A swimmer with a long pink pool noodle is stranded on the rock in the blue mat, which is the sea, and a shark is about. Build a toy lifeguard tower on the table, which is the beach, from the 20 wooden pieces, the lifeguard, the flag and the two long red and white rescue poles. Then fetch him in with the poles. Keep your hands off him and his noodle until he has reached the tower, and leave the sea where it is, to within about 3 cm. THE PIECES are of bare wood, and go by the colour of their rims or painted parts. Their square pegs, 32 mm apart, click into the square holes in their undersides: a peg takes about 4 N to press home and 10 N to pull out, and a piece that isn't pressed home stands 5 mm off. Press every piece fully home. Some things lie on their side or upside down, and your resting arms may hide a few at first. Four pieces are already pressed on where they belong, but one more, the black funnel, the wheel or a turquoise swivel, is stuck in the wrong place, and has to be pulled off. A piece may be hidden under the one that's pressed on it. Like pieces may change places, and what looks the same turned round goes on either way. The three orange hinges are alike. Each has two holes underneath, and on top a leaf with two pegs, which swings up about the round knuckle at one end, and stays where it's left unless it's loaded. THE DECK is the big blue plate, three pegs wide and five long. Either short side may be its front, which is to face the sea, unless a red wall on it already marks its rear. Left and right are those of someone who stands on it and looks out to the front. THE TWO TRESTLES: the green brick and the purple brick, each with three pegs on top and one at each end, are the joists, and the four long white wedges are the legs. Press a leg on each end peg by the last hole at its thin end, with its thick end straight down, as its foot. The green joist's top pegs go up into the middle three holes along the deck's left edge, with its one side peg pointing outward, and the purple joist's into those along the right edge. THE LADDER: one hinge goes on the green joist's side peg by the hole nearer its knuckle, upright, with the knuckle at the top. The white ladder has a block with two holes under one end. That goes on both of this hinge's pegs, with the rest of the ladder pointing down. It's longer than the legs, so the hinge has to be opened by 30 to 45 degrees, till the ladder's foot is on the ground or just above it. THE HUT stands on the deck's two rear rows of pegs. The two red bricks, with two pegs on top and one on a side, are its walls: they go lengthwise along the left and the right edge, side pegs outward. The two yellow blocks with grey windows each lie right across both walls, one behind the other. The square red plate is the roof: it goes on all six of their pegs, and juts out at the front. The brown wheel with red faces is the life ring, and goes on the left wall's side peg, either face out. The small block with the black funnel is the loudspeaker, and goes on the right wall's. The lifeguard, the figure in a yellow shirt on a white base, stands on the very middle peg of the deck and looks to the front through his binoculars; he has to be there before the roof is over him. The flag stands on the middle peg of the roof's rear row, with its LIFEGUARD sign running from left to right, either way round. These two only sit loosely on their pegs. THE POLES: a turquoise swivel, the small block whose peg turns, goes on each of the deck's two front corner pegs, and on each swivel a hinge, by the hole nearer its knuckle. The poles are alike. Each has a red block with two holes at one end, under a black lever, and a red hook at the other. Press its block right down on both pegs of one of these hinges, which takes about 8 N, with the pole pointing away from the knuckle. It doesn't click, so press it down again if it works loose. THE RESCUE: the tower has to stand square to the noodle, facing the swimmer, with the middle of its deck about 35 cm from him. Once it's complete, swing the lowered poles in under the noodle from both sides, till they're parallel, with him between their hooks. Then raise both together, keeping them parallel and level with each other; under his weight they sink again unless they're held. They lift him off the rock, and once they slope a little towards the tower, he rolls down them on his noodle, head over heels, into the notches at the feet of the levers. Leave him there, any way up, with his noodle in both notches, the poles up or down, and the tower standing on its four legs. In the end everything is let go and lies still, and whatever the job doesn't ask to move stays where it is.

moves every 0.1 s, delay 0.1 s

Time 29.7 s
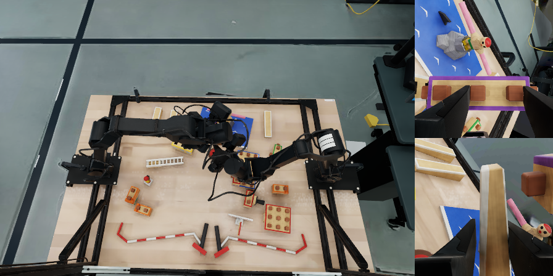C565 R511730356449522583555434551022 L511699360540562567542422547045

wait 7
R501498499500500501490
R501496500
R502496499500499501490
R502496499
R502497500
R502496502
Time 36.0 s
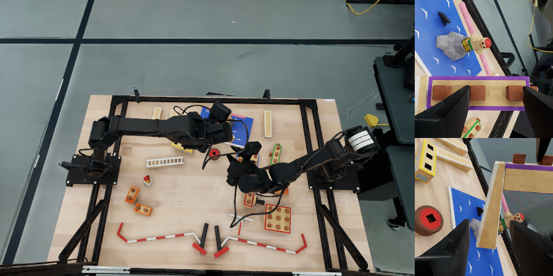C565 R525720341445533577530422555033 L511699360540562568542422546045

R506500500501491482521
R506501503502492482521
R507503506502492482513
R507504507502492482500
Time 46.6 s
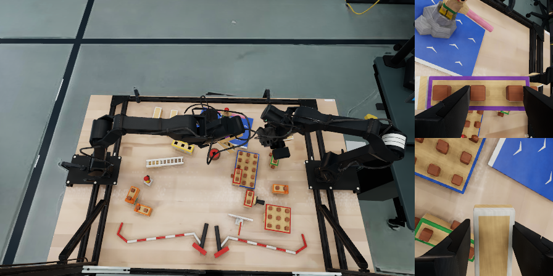C565 R563734356475595516483479596031 L522708355559569542575434504045

R493488494503508509490 L502502499502505502490
R493488495503508509490 L503502498501505501490
R495492496502506506490 L502501498501504501490
R495490496502505506490 L502502498501504501490
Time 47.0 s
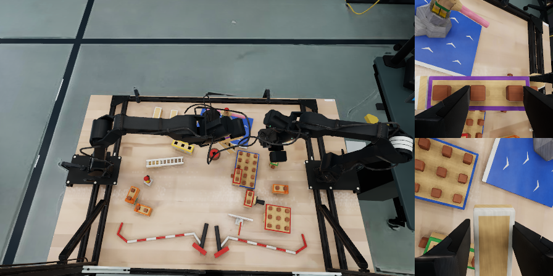C565 R560730354467592523496475597031 L523708354560570539576435498045

R494488495502505508490 L502501499502504501490
R493487494502506510490 L503502499501505501490
R495490495502505508490 L503501498501505501490
R496489495501505508490 L502502499501505501490
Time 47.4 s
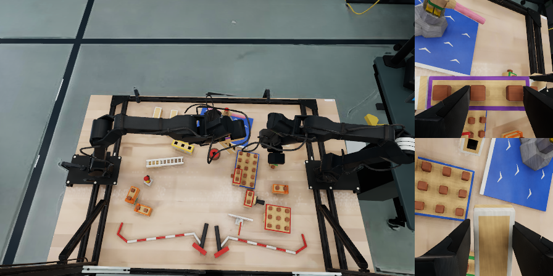C565 R558726352460587527505472596031 L524709354561570537577436493045

R495488494500505509490 L502502498502504501490
R494487494500505510490 L503501498502505501490
R495489495501504508490 L503501499501504501490
R496489495500504508490 L503501499501504500490
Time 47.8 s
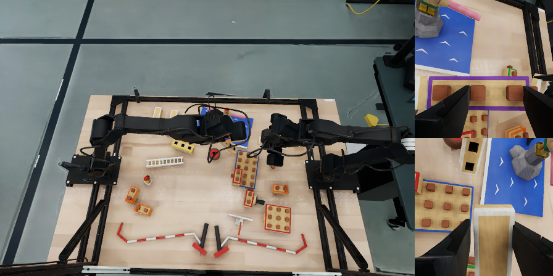C565 R556722350451582531514473595031 L525709353563570535577437487045

R496488494499505510490 L502502499502505500490
R495486494499505511490 L502501498502505501490
R496490495499504508490 L502500498501504501490
R496490495498503509490 L503500498502504500490
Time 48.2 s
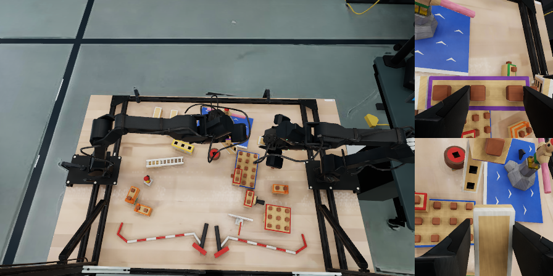C565 R554717347443575533523476594031 L526710353564569532576438481045

R496489494498504510490 L503502498502505500490
R496487494498504510490 L502501498502505501490
R497490496498504508490 L502501499501504501490
R497492496498503508490 L502500499501503500490
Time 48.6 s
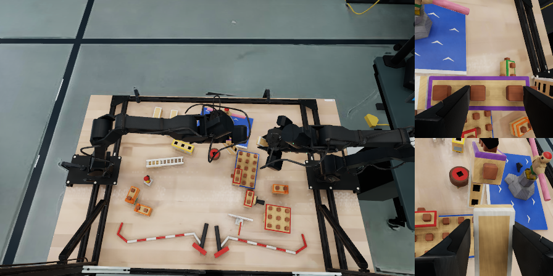C565 R552713345436569535531481593031 L526710352566569530575439476045

R496493496498503508490 L501501499501503500490
R495492496497503508490 L501501499501503501490
R496493497497502507490 L502500499501503501490
R497493497498502506490 L502499499501503500490
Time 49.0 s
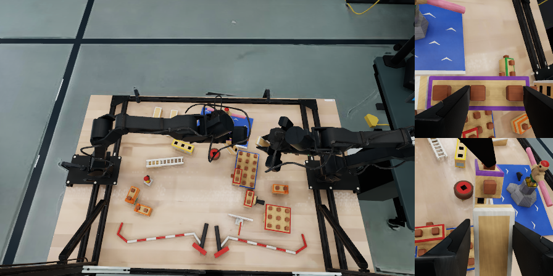C565 R550710343430562535536489593031 L527710352567569528575440472045

R496497499499502504490
R495500501 L500501500501502500490
R495502502499500501490 L500501500
R496502501
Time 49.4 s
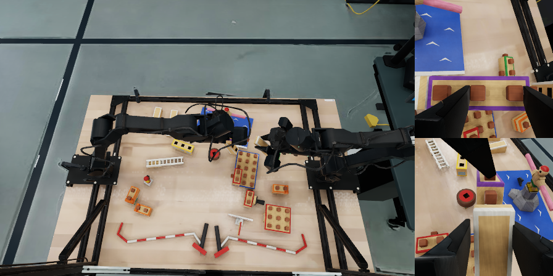C565 R549710343428560536538491592031 L527710352567569527574440469045

R496501501499500502490
R496502501 L501500499501502500490
R495502502
R496502502500501501490
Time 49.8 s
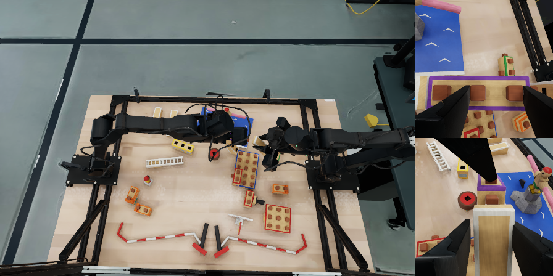C565 R547710343427559535538493592031 L528710351568569526573440468045

R496502501
R496502501500500501490 L501500500501501500490
R495502502499500501490
R495502502499501502490 L501501500501502500490
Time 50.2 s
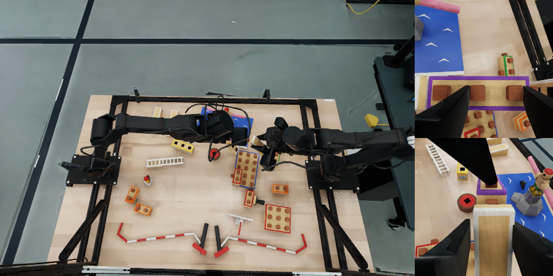C565 R545711344427558535539494592031 L528710351568569526573440467045

R497501501
hold
hold
hold
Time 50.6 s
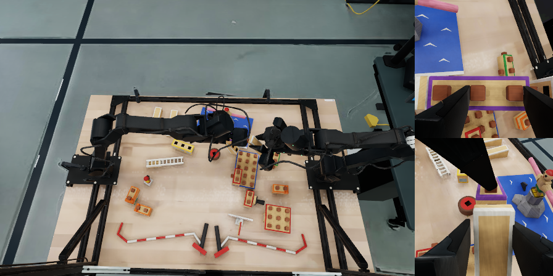C565 R544712344426558535540495592031 L528711351568569526573441466045

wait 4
R499501500
R498501501501500502490
R497501501
R497503502
R497503502
R497503501
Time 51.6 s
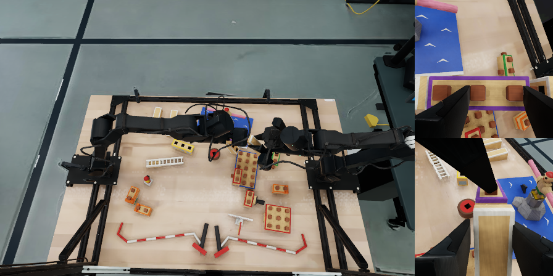C565 R543712345425556536540495591031 L528711351568569525573440466045

R496502501
R496502502
R497503502
R497503501
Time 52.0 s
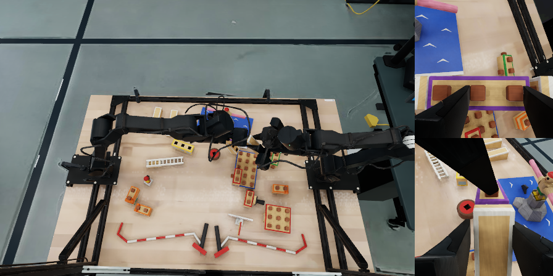C565 R542713346425556536540495591031 L528711351568569526573440466045

R498503501
hold
hold
hold
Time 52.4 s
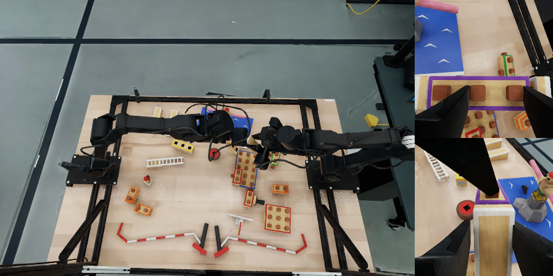C565 R541714346425556536540495591031 L528711351568569526573441466045

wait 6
R497501501
R495503502
R497503502 L501497498
R499502501 L502494497499501498490
R500501500500500499490 L503493498
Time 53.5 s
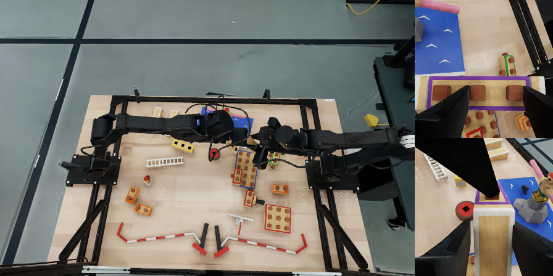C565 R540715346425556536540495591031 L528711352567569526573441466045

R500503500 L503494497500500498490
R500502500 L503492496500501497490
R500503500 L503492496500501497490
R500503501 L503492497
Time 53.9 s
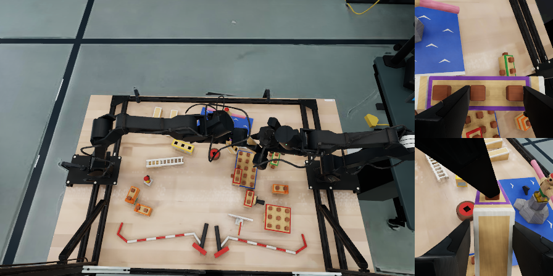C565 R540715346425556536540495592031 L528711351568569526573441466045

R501503501 L503492498
R501503500 L503492498
R500502500 L502494498
R501501500 L502497498500501499490
